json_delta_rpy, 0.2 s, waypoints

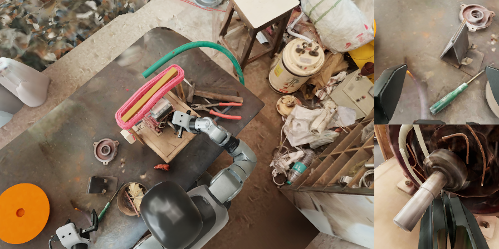R 307 -157 74, 69 54 -48, 61 -79 -1, 2. L 223 288 141, 76 -28 -59, -32 -95 3, 82. Camera 66 -58 1008, 20 -15 -97, -64 -77 -1

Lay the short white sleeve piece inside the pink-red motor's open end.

{"right": {"position": {"x": 0.0, "y": 1.4, "z": -3.6}, "rotation": {"roll": 0.2, "pitch": -0.1, "yaw": -0.1}, "grip": 0.00}, "left": {"position": {"x": 0.0, "y": 0.1, "z": 0.1}, "rotation": {"roll": 0.1, "pitch": 0.0, "yaw": 0.0}}}
